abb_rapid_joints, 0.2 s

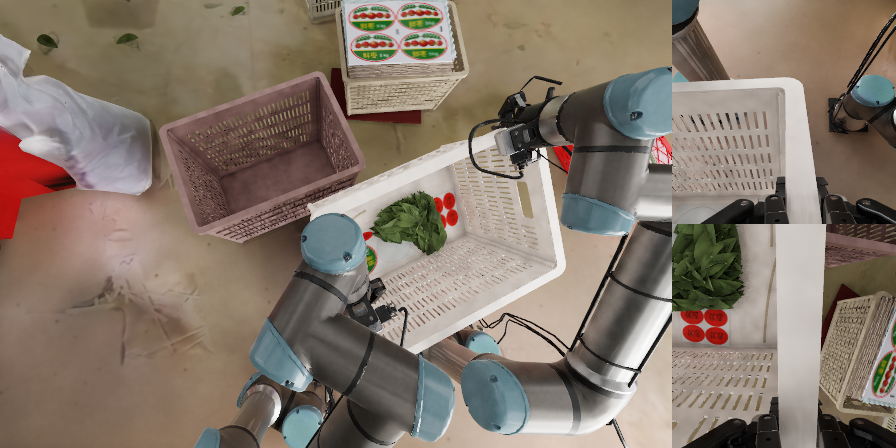R joints 67 -90 56 -79 -91 -295, 527 -375 622, 36 -16 -92, 93 6 36, 26. L joints 42 -88 52 -41 -107 -50, 290 50 559, -36 -3 -93, -7 100 0, 27. Camera 354 81 1186, 19 -9 -98, -35 -94 2
T_ROB_R: MoveAbsJ [67.0,-90.5,55.6,-78.6,-90.6,-294.7], vmax, fine, tool0;
T_ROB_R: g_MoveTo 26.5;
T_ROB_L: MoveAbsJ [41.7,-87.7,52.5,-41.5,-107.0,-49.9], vmax, fine, tool0;
T_ROB_L: g_MoveTo 26.8;

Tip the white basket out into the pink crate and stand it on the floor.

T_ROB_R: MoveAbsJ [68.4,-90.2,52.6,-77.8,-90.9,-292.3], vmax, fine, tool0;
T_ROB_R: g_MoveTo 0.0;
T_ROB_L: MoveAbsJ [42.8,-87.0,48.8,-39.2,-104.8,-48.2], vmax, fine, tool0;
T_ROB_L: g_MoveTo 0.4;
